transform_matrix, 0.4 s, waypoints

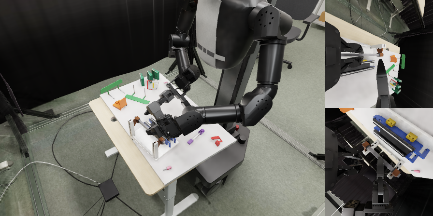R 433 -27 188, 94 8 -32, 17 71 68, 17. L 449 21 116, 6 -70 -71, -99 -15 7, 10. Camera 788 645 964, -40 -59 -70, -83 56 0
right matrix: -0.283 0.169 0.944 0.433 0.696 0.713 0.081 -0.027 -0.660 0.680 -0.319 0.188; gripper: 0.017
left matrix: 0.155 -0.986 0.057 0.449 -0.699 -0.150 -0.699 0.021 0.698 0.068 -0.713 0.116; gripper: 0.010

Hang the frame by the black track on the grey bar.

right matrix: -0.284 0.170 0.944 0.433 0.696 0.714 0.081 -0.027 -0.659 0.680 -0.321 0.187
left matrix: 0.099 -0.988 0.115 0.450 -0.704 -0.152 -0.694 0.022 0.703 -0.012 -0.711 0.112; gripper: 0.000
